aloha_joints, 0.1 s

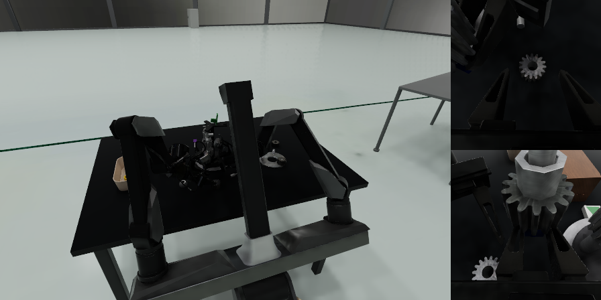R joints 47 114 -54 -51 20 -31, 322 80 77, 26 92 -31, 96 -27 2, 22. L joints -35 90 -22 -42 -24 40, 246 81 58, 21 -79 -57, -97 -26 0, 59. Camera -512 246 680, 81 -25 -53, -29 -96 0
[-0.614, 1.575, -0.384, -0.731, -0.416, 0.694, 0.63, 0.819, 1.986, -0.939, -0.888, 0.353, -0.546, 0.23]

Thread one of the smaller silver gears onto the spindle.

[-0.621, 1.585, -0.383, -0.737, -0.411, 0.690, 0.63, 0.819, 1.986, -0.939, -0.888, 0.353, -0.546, 0.00]
